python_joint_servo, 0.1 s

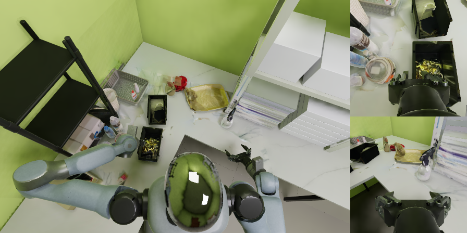R joints -119 70 69 135 26 -29 -30, 293 -326 113, 77 23 -60, 28 -96 -2, 103. L joints 132 16 -79 -134 -129 25 -53, 358 233 93, 34 -6 -94, -17 -98 0, 38. Camera -11 46 1205, 43 -3 -90, -5 -100 1
right.servo_j([-2.069, 1.225, 1.201, 2.358, 0.457, -0.501, -0.520])
right.gripper.move(0.103)
left.servo_j([2.308, 0.276, -1.381, -2.334, -2.251, 0.433, -0.928])
left.gripper.move(0.038)

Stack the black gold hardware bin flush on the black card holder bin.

left.servo_j([2.328, 0.296, -1.375, -2.314, -2.239, 0.412, -0.918])
left.gripper.move(0.039)
